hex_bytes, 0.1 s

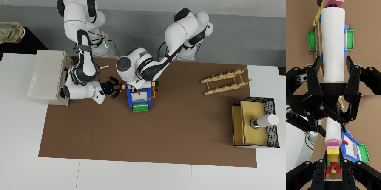R -131 1127 370, 74 60 29, 8 35 -93, 25. L -51 1139 381, 13 99 2, 8 1 -100, 59. Camera 1449, 0 96 27, 100 0 0

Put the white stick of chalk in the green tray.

7FD8017FC800800800FFF7FE8037EE800800800561
